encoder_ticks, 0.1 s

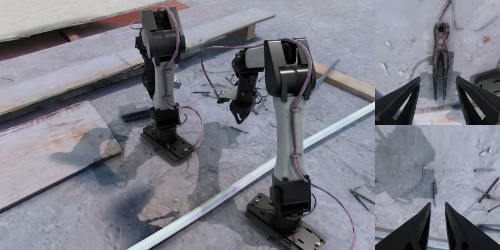R joints 54 119 89 -56 0 -51, 240 102 51, 4 5 -100, 96 26 5, 25. L joints 62 76 41 -55 0 85, 94 396 58, 1 0 -100, -39 -92 -1, 64. Camera -478 -351 713, 54 54 -64, 71 -71 0
2659,3406,3057,1415,2049,1465,25,2749,2915,2518,1426,2051,3010,64

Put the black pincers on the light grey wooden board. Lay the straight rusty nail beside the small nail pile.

2663,3434,3066,1426,2052,1459,24,2756,2926,2504,1442,2047,3021,64
